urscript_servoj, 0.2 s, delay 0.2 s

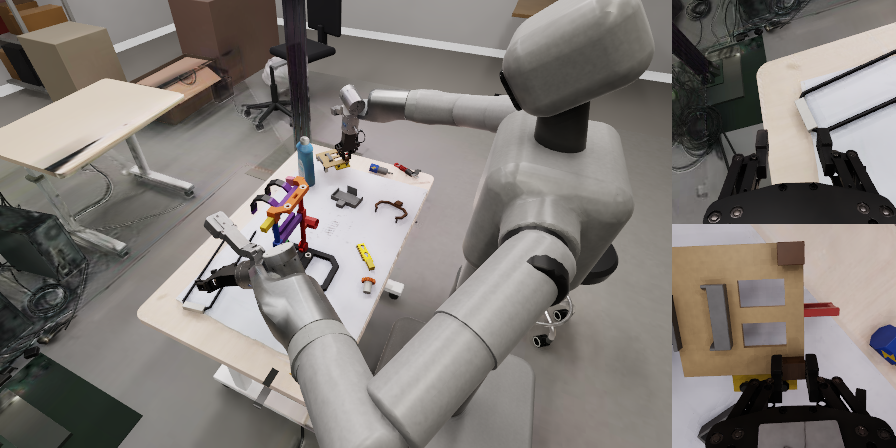R joints 64 37 -59 -41 127 44 -69, 570 -449 89, 17 -21 -96, -66 -75 5, 18. L joints -64 62 83 -105 -83 22 39, 570 284 197, 84 2 -54, -13 -96 -23, 37. Camera 95 614 844, 32 -65 -69, -90 -44 0
servoj([1.1163, 0.6403, -1.0284, -0.7198, 2.2220, 0.7760, -1.2012]) # right
rq_move(191) # right
servoj([-1.1086, 1.0801, 1.4552, -1.8323, -1.4559, 0.3836, 0.6828]) # left
rq_move(119) # left

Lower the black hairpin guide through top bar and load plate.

servoj([1.1349, 0.6484, -1.0841, -0.7207, 2.2560, 0.7630, -1.1873]) # right
rq_move(255) # right
servoj([-0.9752, 0.9373, 1.4731, -1.6629, -1.4665, 0.1547, 0.7619]) # left
rq_move(117) # left
